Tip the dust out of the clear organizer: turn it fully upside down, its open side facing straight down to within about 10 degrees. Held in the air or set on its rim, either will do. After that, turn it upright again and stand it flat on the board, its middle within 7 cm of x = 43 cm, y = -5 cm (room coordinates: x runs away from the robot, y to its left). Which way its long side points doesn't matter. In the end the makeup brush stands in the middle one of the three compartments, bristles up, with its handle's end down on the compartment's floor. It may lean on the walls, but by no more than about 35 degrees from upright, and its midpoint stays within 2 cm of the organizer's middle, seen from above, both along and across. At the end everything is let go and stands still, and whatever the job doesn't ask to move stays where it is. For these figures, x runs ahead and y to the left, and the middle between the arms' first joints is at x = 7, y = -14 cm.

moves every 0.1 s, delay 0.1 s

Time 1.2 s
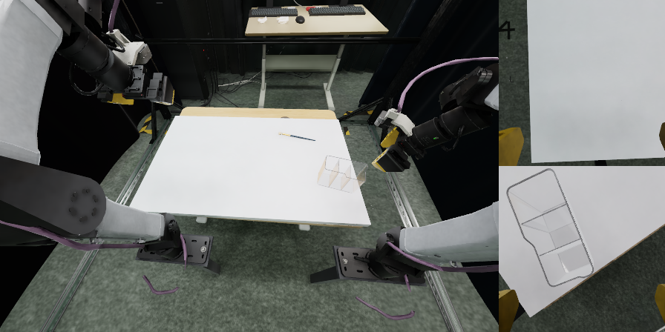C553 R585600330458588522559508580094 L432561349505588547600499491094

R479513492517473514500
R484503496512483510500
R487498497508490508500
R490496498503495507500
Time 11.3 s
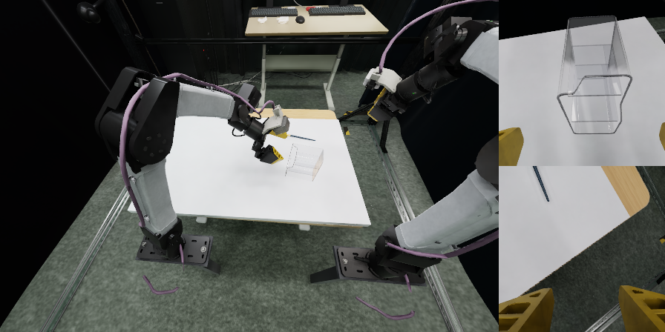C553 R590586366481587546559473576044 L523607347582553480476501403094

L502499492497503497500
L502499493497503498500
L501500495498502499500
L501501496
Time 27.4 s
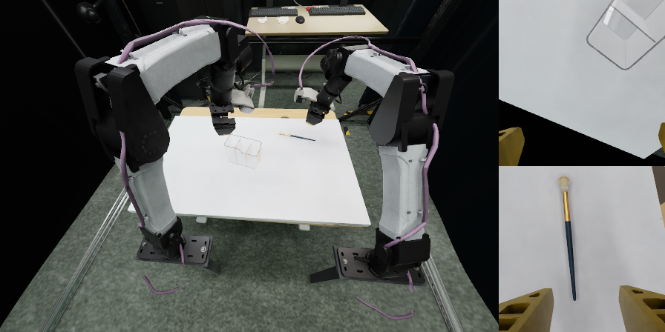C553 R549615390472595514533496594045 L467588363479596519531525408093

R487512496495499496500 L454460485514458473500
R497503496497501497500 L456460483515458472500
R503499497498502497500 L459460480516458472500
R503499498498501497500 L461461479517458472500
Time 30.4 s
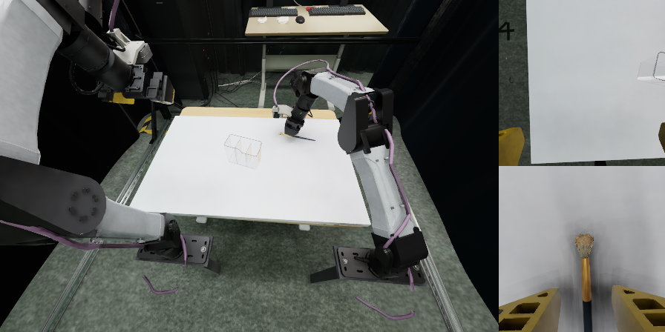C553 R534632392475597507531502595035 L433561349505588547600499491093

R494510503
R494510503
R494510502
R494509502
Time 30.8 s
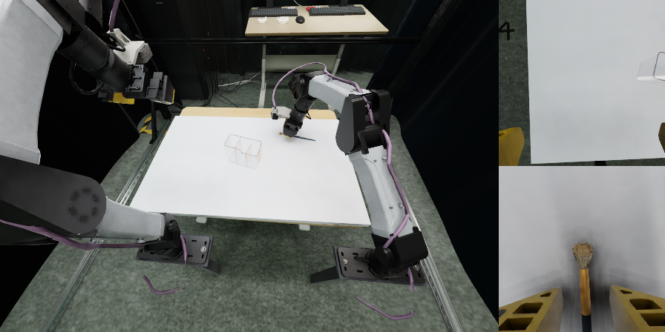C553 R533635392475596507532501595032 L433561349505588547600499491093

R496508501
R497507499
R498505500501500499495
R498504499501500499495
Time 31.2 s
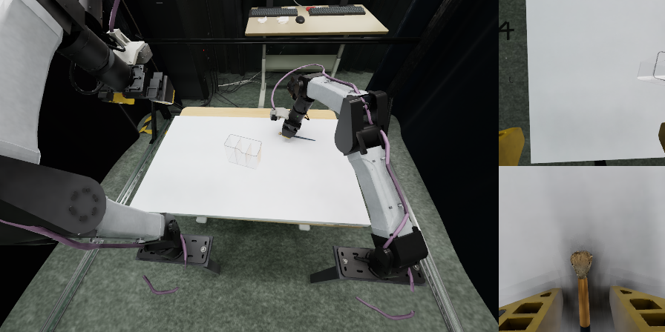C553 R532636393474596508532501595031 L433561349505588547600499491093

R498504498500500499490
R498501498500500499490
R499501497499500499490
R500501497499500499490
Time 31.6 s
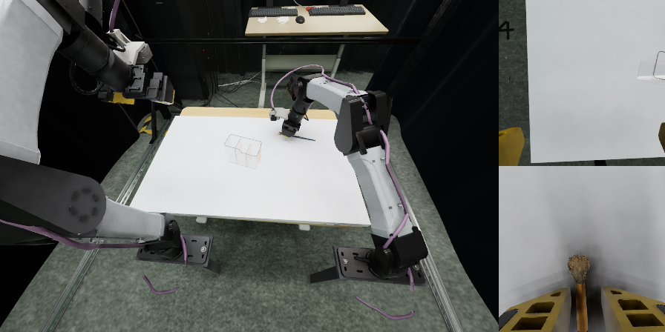C553 R532637393475596509532500595019 L433561349505588547600499491093

R500501498499500499491
R500501498499500499493
R501501498499500499495
R501501499500500500495
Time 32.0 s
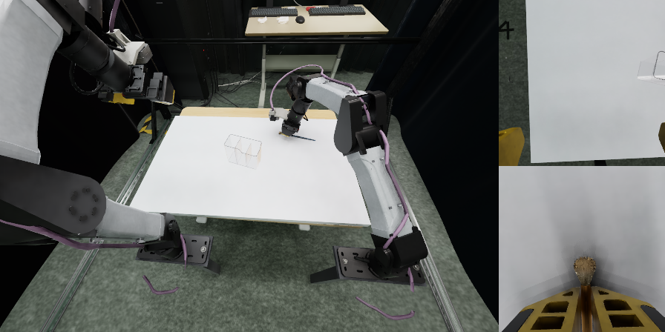C553 R531637393475597509532500595006 L433561349505588547600499491093

R501501500500500500495
hold
hold
R501501499500500500505
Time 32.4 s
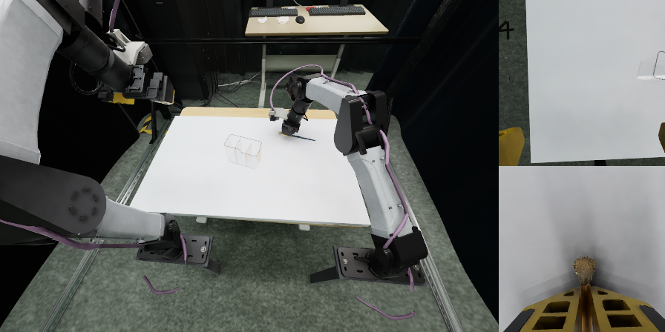C553 R531637393475597509532500595005 L433561349505588547600499491093

hold
hold
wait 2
R501489495
R503478490500500499500
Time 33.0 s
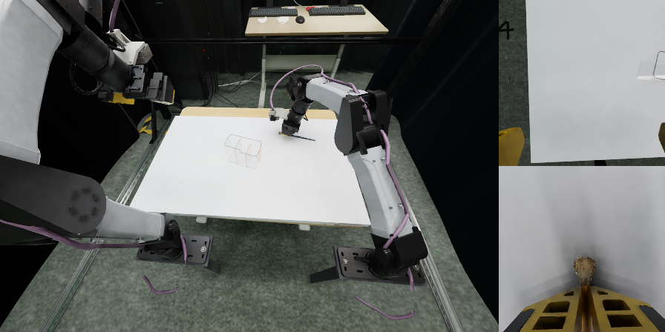C553 R531637393475596509532499595005 L433561349505588547600499491094

R491457494510507495500
R479436500520513491500
R461418514533520492500
R448406530544524496500
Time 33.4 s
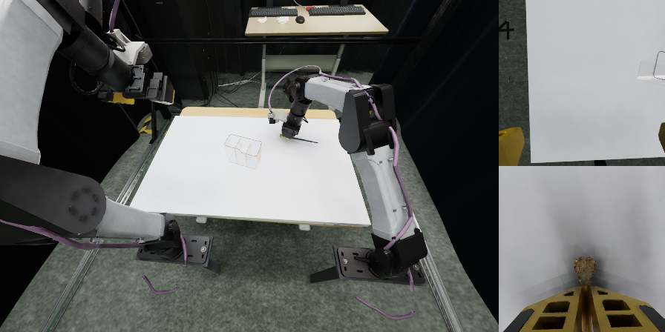C553 R532635387483598508536498593005 L433561349505588547600499491093

R448407533548530503500
R454413531549534509500
R460418523547537516500
R460415518548537522500
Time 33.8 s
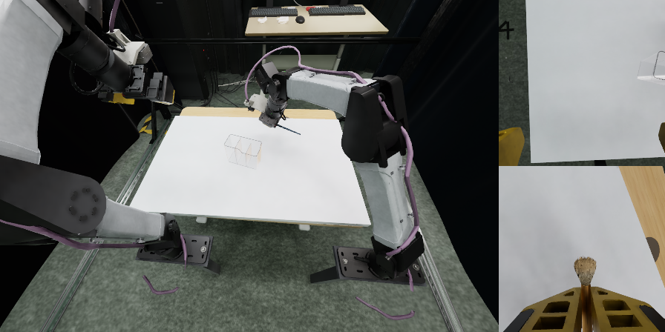C553 R513615390493589546550464579005 L433561349505588547600499491094

R461409509548536529500
R463404502548535535500
R469405492547534541500
R474407486546533546500
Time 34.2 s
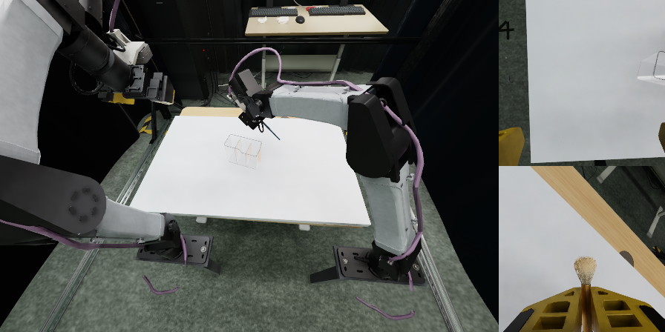C553 R498601387501563578576450540005 L433561349505588547600499491094

R481415479542531548500
R486421475539529550500
R494430478533524544500
R500437483528520539500
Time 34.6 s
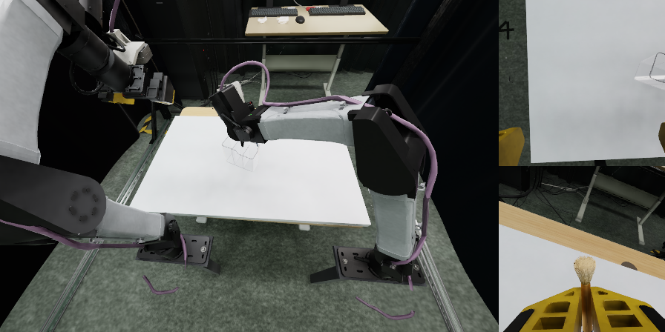C553 R489590377505536593595470506005 L433561349505588547600499491094

R505444493521514530500
R507450499516510523500
R506454501512507517500
R504458501510505514500
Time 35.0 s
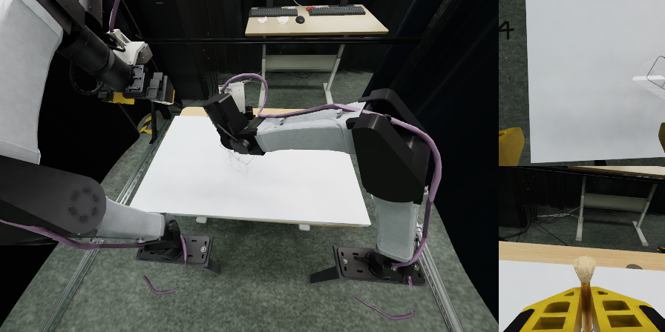C553 R489585374510524596599488492005 L433561349505588547600499491094

R503461501509503512500
R503462500508503511500
R502465500507502509500
R501475500505502506500
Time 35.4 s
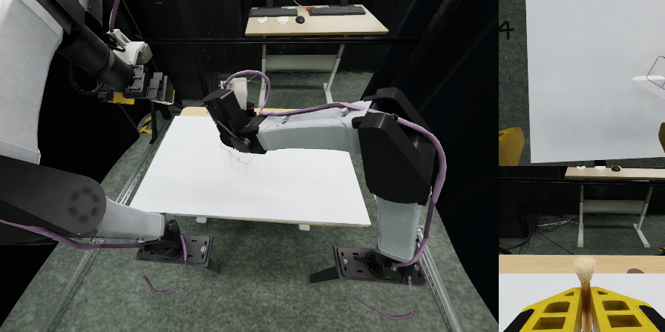C553 R490582374511521597599493490005 L433561349505588547600499491094

R499487501503501503500
R497497501
R497502501
R497504501
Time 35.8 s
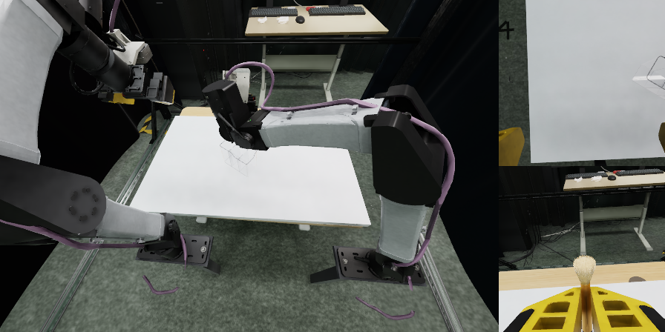C553 R491574374512517598599500487005 L433561349505588547600499491094

R498504501
R498506500
R498506500
R499506500
R499506501
R499506501
R499506501
R497507496498498501500
R496507492499497503500
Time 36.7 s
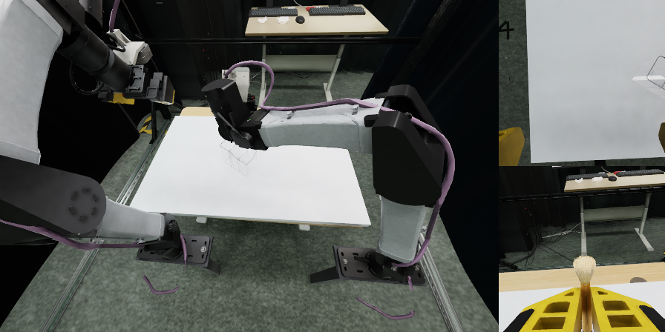C553 R490574374512516598599501488005 L433561349505588547600499491094

R495506489499496504500
R496506489499497504500
R498502489500497505500
R499498490500497506500
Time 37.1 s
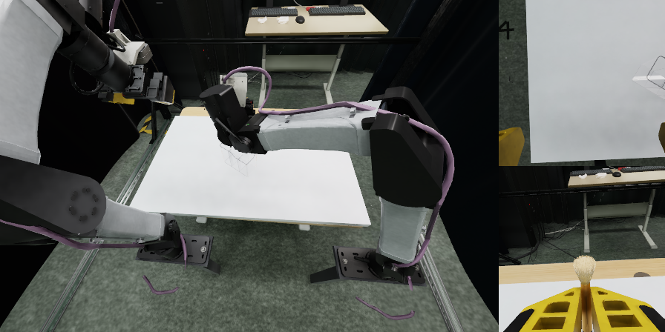C553 R488576372510518598599501490005 L433561349505588547600499491094

R500497489500497507500
R500493489501497508500
R501490490502498507500
R502488493502499506500
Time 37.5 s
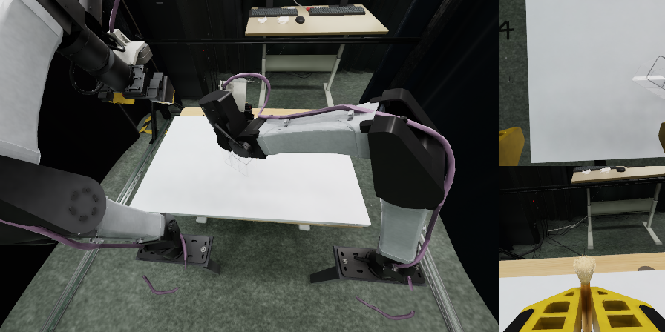C553 R487579369507519598600503492005 L433561349505588547600499491094

R503487495502499506500
R504488496502499505500
R505488496502499505500
R505488497502499505500
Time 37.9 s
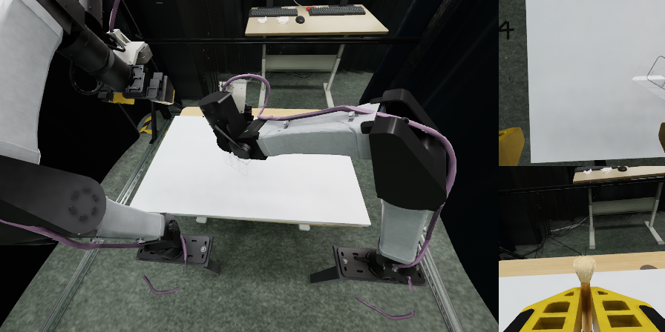C553 R487579369506519598600504493005 L433561349505588547600499491094

R503488497501500505500
R501491499501500504500
R500498500
R500502500
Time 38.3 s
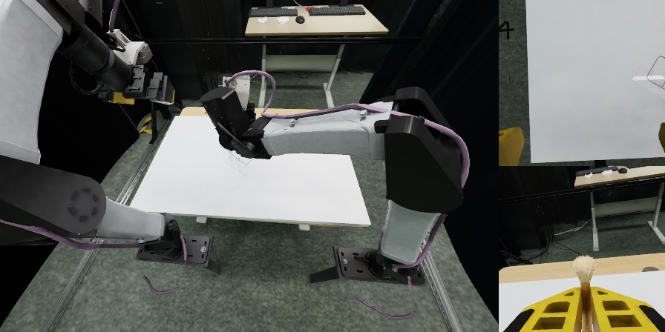C553 R488575368505518598599509493005 L433561349505588547600499491094

R500502500
R500502500
hold
R500502500
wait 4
R499513499
R498523497
R497537495
R495546494
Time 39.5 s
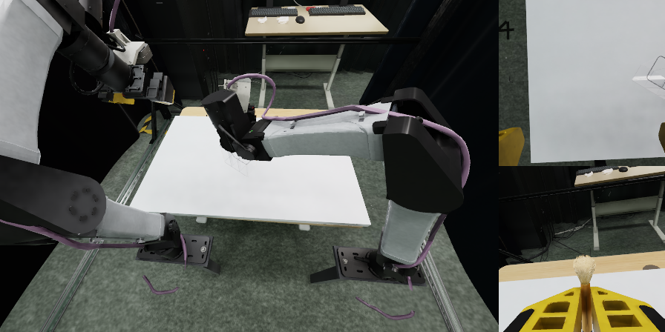C553 R488578367505518598599509493005 L433561349505588547600499491094

R494551495
R494551496500502499500
R496539498
R498531498501503501500
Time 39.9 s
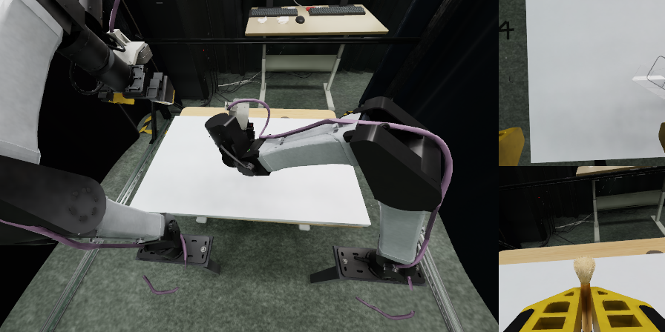C553 R486591365504519598600508495005 L433561349505588547600499491094

R499525498501503501500
R500526498501503501500
R500527498
R501526498
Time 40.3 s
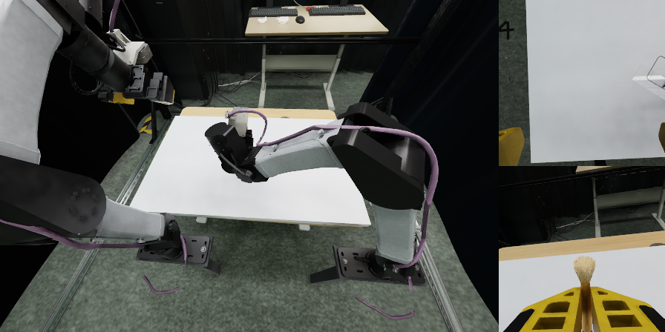C553 R485596364504519598599510494005 L433561349505588547600499491094

R501522499500503498500
R501520499
R502520499
R501521498
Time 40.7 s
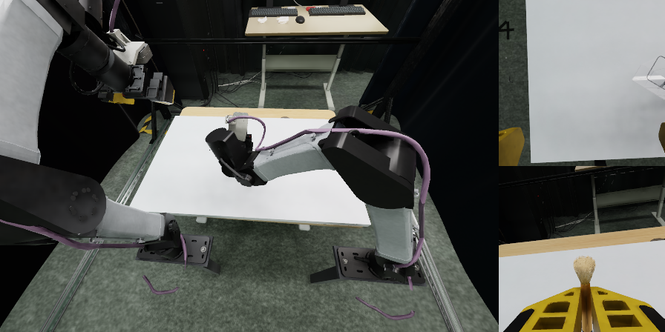C553 R485599364504518598599510494005 L433561349505588547600499491094

R502522498
R502520498
R503518499
R503515499
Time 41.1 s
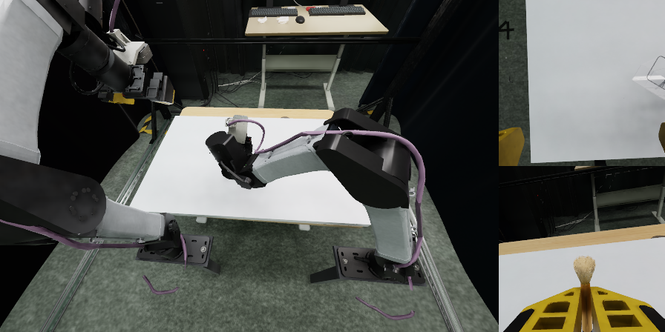C553 R485601364504518598599511494005 L433561349505588547600499491094

R503514499
R503515499499502498500
R503515499499502498500
R502514499499501498500
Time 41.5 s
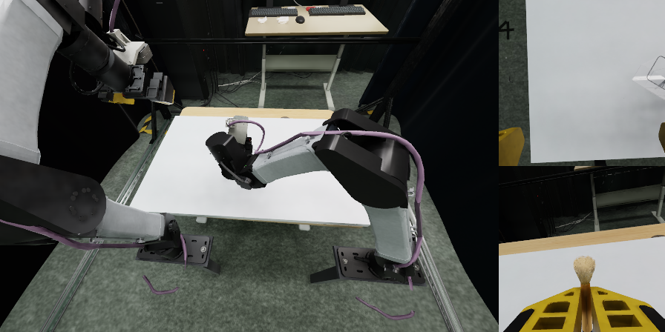C553 R485602364505518598599511493005 L433561349505588547600499491094

R502509500
R501503500
R500498501
R500497501
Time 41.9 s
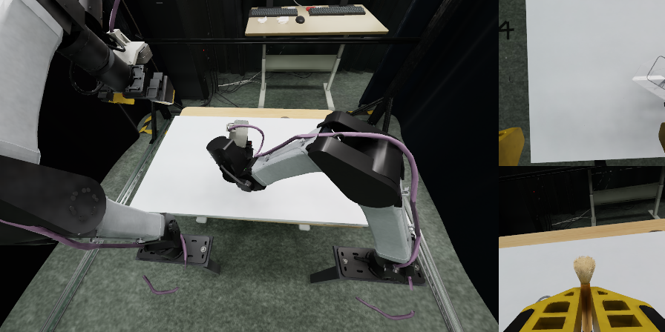C553 R486605363506519598599509492005 L433561349505588547600499491094

R500498501
hold
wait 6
R500499500500500500526
R499499500500500500526
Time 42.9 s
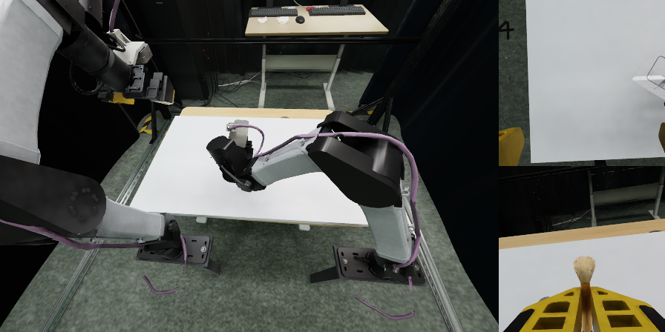C553 R486605363506519598599509492009 L433561349505588547600499491094

R499499500500500500516
hold
hold
hold
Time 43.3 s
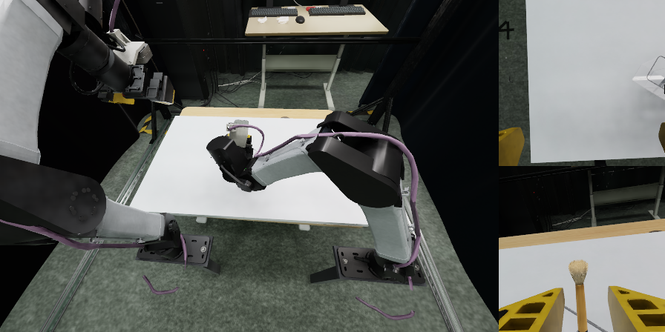C553 R486605363506519598599509492030 L433561349505588547600499491094

R499492492
R499485483
R500472470500500500506
R503458460499499500506
R521452470497497499509
R538454485494495497506
